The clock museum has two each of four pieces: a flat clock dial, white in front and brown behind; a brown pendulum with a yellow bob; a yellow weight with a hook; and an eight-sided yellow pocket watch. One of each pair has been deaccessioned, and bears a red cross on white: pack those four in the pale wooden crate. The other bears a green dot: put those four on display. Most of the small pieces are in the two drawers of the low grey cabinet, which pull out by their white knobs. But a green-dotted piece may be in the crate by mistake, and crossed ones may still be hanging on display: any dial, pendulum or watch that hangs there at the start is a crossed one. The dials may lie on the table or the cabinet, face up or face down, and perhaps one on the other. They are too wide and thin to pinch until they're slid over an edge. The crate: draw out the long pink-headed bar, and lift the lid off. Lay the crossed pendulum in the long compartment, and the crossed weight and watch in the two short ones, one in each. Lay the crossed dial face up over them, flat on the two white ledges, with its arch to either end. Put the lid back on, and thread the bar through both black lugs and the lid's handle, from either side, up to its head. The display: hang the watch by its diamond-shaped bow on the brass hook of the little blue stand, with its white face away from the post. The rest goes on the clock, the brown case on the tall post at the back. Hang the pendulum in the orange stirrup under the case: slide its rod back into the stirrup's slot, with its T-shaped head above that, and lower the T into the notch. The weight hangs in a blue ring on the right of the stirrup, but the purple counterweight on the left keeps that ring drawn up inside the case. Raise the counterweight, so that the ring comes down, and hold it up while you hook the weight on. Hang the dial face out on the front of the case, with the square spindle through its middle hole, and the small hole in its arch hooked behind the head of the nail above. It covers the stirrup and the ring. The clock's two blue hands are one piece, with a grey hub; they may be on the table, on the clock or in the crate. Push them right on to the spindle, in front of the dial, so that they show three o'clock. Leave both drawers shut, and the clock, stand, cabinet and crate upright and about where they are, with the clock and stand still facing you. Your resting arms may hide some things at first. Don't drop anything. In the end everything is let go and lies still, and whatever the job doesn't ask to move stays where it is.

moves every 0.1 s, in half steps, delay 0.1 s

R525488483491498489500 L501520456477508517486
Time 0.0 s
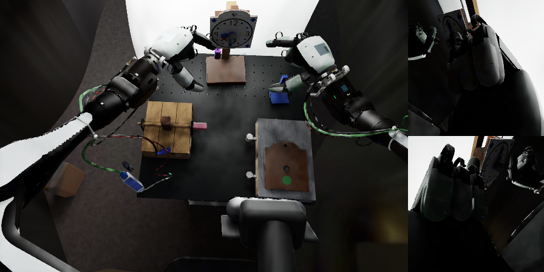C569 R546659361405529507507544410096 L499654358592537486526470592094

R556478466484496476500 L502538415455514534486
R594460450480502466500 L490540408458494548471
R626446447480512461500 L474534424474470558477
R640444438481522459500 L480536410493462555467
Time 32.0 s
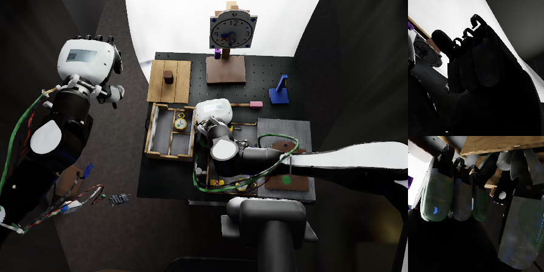C569 R500688323450586501494497400017 L450634334557575532497463593026

R480498497
R483498497
R489500497
R491500497
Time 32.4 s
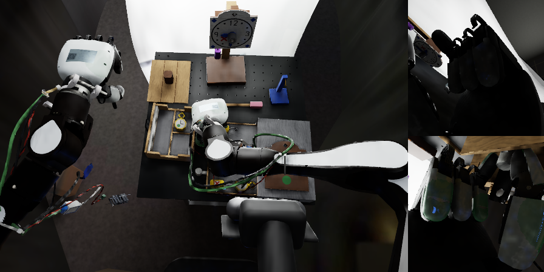C569 R498688323450586501493497400017 L450634334557575532497463593026

R494500497
R497500497
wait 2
R499498499501498501518
R499498499501498501518
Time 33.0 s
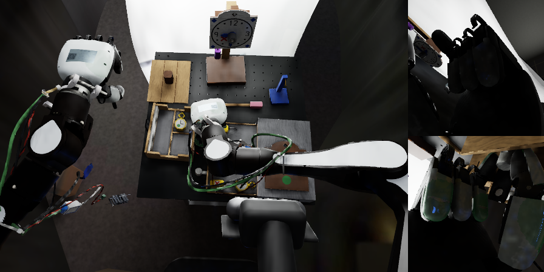C569 R497688323450586501493498400017 L450634334557575532497463593026

R500500500500500500514
R501500499500500500508
R500500500500500500506
R503500500500500500505
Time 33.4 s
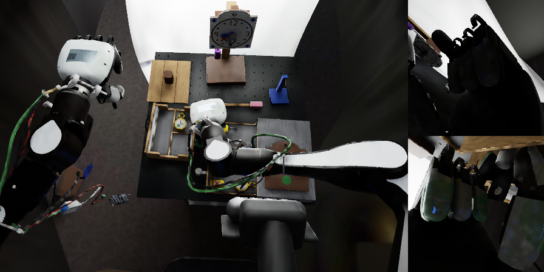C569 R497688323449586501494498400024 L450634334557575532497463593026

R501500501500500500505
hold
L520530497489518503507
L541560493479536507507
L562592491466540512511
L576612488459536516510
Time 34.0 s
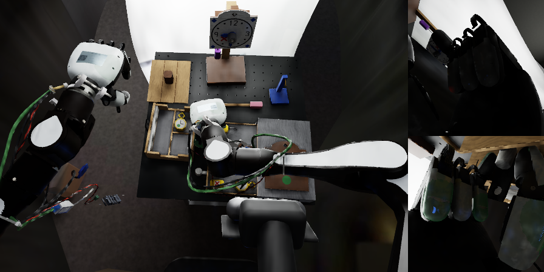C569 R497688323449586501494498400025 L454641333558579517510472596028

R503480497 L588618491460558503512
R507460496 L596618491462582488511
R530438501503500503500 L585618494465574482513
R551428505506500503500 L579622497467562485511
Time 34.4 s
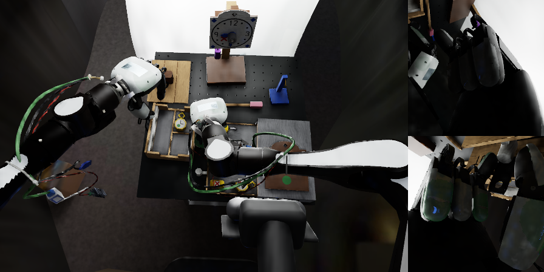C569 R497684321449586500496497400025 L469661331558578475546494588036

R596432514510506501500 L569598498476542487510
R629438520514512503500 L562574494483530489508
R650442522516514501500 L541540495490516493507
R659446522516516498500 L520518497496506499506
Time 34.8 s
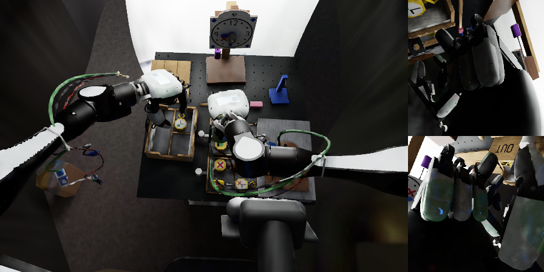C569 R511672322447585505496503400025 L479677331554568450567501574041

R661444522516516498500 L507504501500502500506
R661442519516516501500 L503500500501500499505
R663442517516516501500 L501498501501500499505
R667442519517518500500 L501500499500500500505
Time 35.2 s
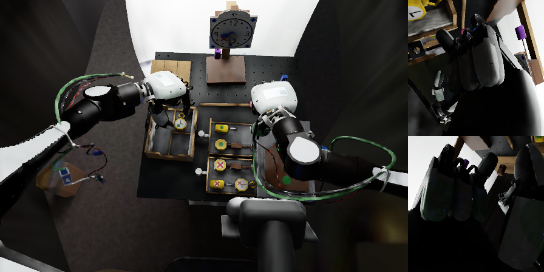C569 R535662324447583516491513401025 L480678331554568449568501573042

R666442517517518500500 L500500500500500500505
R664440513516516501500 L501498499499500499505
R664440510516516501500 L500498500500500500505
R666440512516518501500
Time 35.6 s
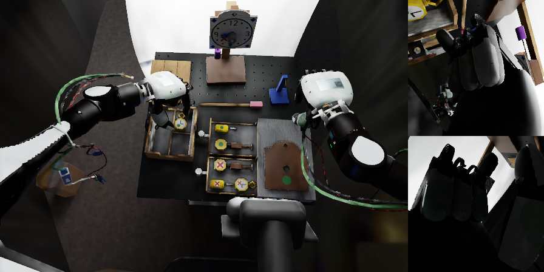C569 R560652327447580526485522404025 L480678331554567449568502573043

R664442510514518500500
R660442509516516501500
R630452505513514504500
R602466502509512503500
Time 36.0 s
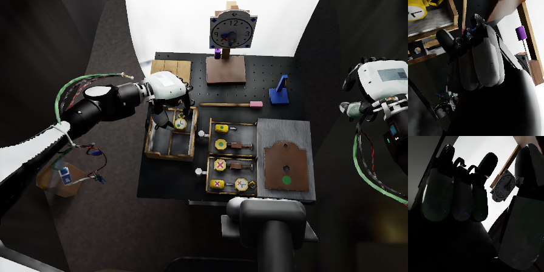C569 R586642329449578537480531407025 L480678331553567449568502573043

R557482500506508503500
R520492500503504503500
R504498499
hold
